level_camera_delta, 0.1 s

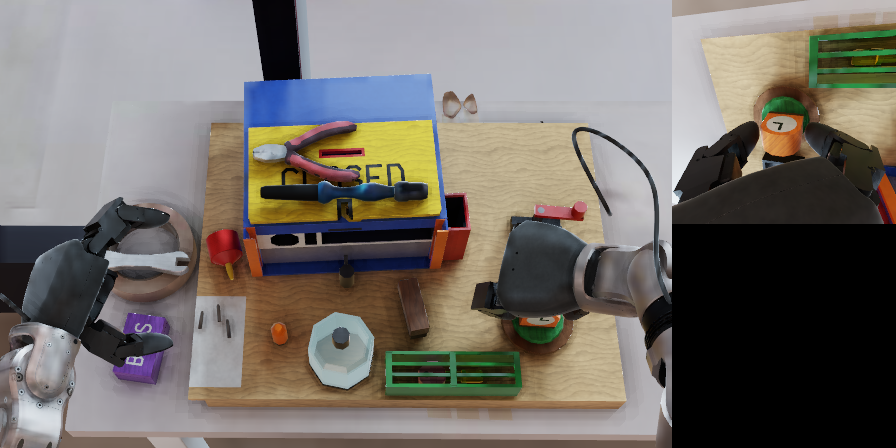R 191 832 320, 20 98 6, -98 20 7, 44, tips -13 50 128, -14 102 126, -47 34 57. L -166 744 317, 89 41 20, -3 -38 92, 95, tips 36 23 118, 36 134 125, 51 33 44. Camera 892, -1 89 45, 100 1 0

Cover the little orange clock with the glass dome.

R499493498500500500506t500501500i500500500
